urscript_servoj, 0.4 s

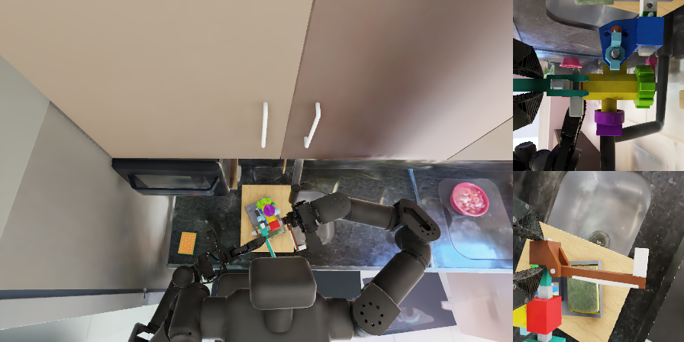R joints -83 -50 85 -127 23 -34 83, 337 -96 234, 20 6 -98, -37 93 -2, 34. L joints 35 34 -2 -125 108 43 -10, 249 15 214, 43 -90 -1, 4 1 100, 16. Camera 77 58 1347, 39 -1 -92, 0 -100 1
servoj([-1.4503, -0.8724, 1.4889, -2.2251, 0.4078, -0.5971, 1.4494]) # right
rq_move(164) # right
servoj([0.6162, 0.5939, -0.0331, -2.1900, 1.8899, 0.7570, -0.1770]) # left
rq_move(212) # left

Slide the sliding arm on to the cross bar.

servoj([-1.4530, -0.8638, 1.4916, -2.2279, 0.4027, -0.5921, 1.4488]) # right
rq_move(168) # right
rq_move(255) # left
